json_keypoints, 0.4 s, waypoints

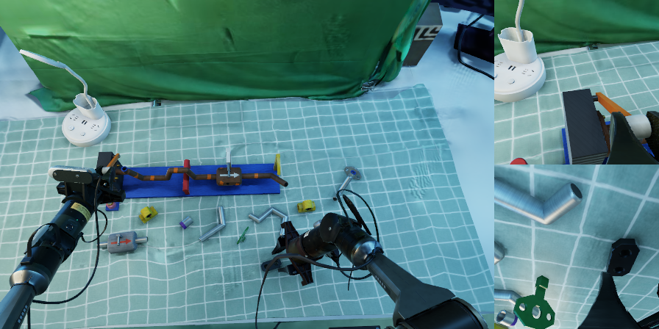R 195 -128 49, -9 44 -89, -96 -27 -3, 39. L 391 282 163, 87 -15 -47, -16 -99 0, 20. Camera 48 -27 902, 43 -3 -90, -3 -100 2
{"right": {"points": [206.8, -180.5, 156.0, 224.0, -119.8, 49.7, 167.0, -135.6, 48.0]}, "left": {"points": [286.5, 299.6, 219.2, 387.9, 262.3, 163.2, 394.5, 301.7, 163.1]}}

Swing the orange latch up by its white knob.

{"right": {"points": [206.9, -180.4, 156.2, 224.6, -119.6, 49.9, 166.6, -135.6, 48.2]}, "left": {"points": [295.3, 300.9, 229.2, 397.9, 270.2, 173.4, 402.4, 296.9, 173.5]}}
